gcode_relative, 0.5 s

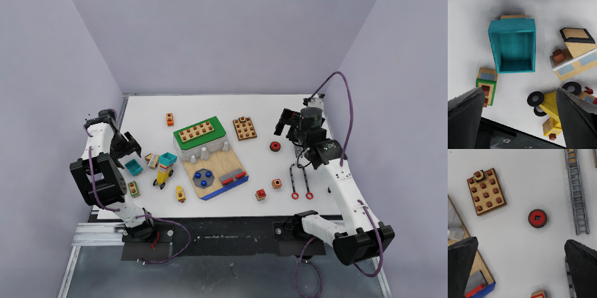R 321 -252 270, 86 -2 -50, -14 -97 -19, 90. L 280 402 100, 9 7 -99, 66 -75 1, 77. Camera -173 14 950, 51 -2 -86, -1 -100 1

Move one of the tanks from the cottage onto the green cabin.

T2 G91 G1 X0.2 Y0.3 Z-4.7 A0.0 B-0.2 C0.1 S76.0
